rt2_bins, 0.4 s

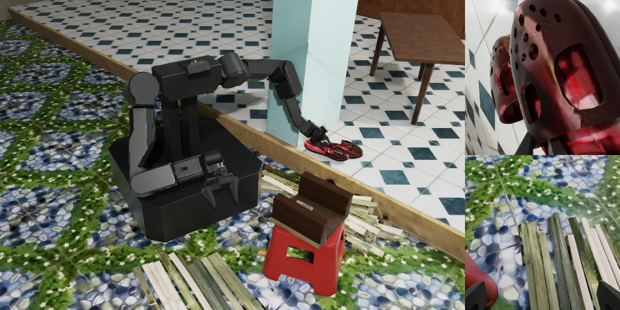R 569 -84 403, 82 -11 -57, -13 -99 0, 82. L 239 724 205, 30 71 -64, -15 -62 -77, 11. Base. Camera 1601 -652 1412, -71 41 -56, 50 86 0

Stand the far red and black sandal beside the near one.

0 128 128 128 128 128 128 42 125 128 115 129 131 129 255 128 128 128
